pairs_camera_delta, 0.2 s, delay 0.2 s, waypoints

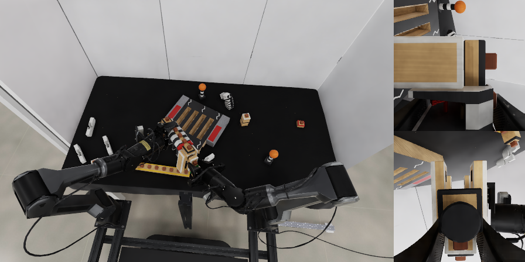R -7 119 779, -60 -38 71, -80 31 -51, 31. L -94 -3 851, 64 -46 62, 18 -70 -70, 61. Camera 922, 2 -50 -87

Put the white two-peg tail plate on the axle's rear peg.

R: position x=+0 y=-6 z=+3 rotation rx=-0.1 ry=-0.1 rz=+0.2 grip=-31 | L: position x=+6 y=+6 z=-4 rotation rx=-0.2 ry=+0.3 rz=-0.1 grip=-41
